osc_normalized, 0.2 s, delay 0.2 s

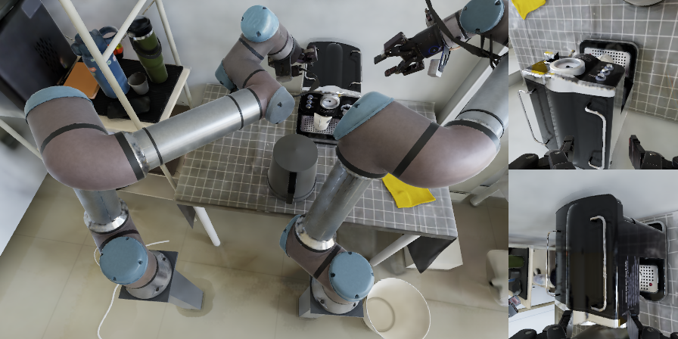R 597 -410 367, 8 68 -73, -8 -72 -69, 60. L 589 -158 373, 48 -39 -78, 11 91 -39, 61. Camera -160 -89 1030, 49 6 -87, 7 -100 -3

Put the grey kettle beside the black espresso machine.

[0.002, -0.002, 0.000, 0.000, 0.000, 0.000, -0.37, -0.020, 0.005, -0.008, 0.012, 0.002, -0.023, -0.38]
